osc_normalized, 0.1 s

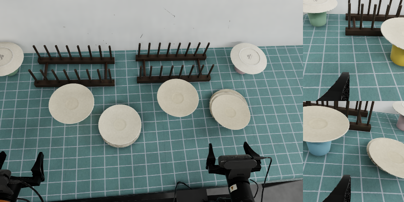R 174 -319 171, 92 -10 -39, -4 -99 15, 100. L 180 286 168, 94 -10 -33, -9 -99 6, 100. Camera -1 -6 910, 42 -11 -90, -7 -99 9

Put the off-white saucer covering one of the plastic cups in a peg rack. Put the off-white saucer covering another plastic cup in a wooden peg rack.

[0.000, 0.001, -0.002, 0.000, 0.000, 0.000, -0.19, 0.007, -0.010, 0.001, 0.038, -0.003, -0.026, -0.21]
